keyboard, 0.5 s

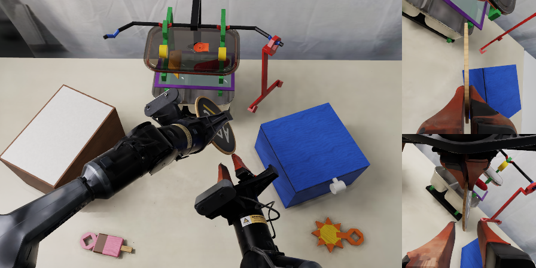R 62 643 302, -19 24 95, 73 -61 30, 29. L 16 621 370, 42 71 56, 78 -60 18, 4. Camera 849, 0 86 50, 100 0 0

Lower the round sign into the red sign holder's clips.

L> d2 s1 k2 q2 l1 x4
